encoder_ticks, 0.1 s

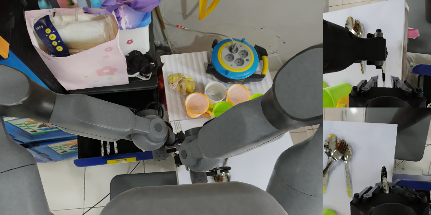R joints 75 82 -126 139 5 -6 -24, 248 -112 62, 11 1 -99, -13 99 0, 13. L joints 138 75 -85 -117 -2 12 34, 304 -104 61, 4 -40 -92, -7 91 -40, 31. Camera 102 -17 976, 36 -2 -93, -6 -100 0
2905,2981,618,3631,2110,1979,1775,13,3619,2898,1076,719,2030,2189,2436,31

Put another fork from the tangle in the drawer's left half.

2905,2981,618,3631,2110,1979,1775,0,3619,2898,1076,719,2030,2189,2436,28
